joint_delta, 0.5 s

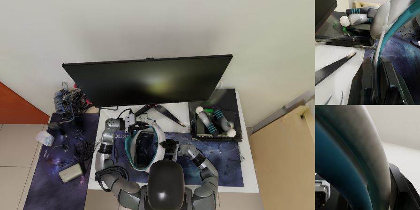R joints -48 -25 36 0 -50 -44 -46, 204 40 318, -8 59 80, 0 -80 60, 20. L joints -55 60 -11 11 -44 29 -80, 311 105 221, 11 -96 -26, -99 -13 4, 8. Camera 30 36 1047, 44 3 -90, 6 -100 0

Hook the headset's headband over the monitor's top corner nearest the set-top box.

R500498500498505497497480 L493510500513498497485530
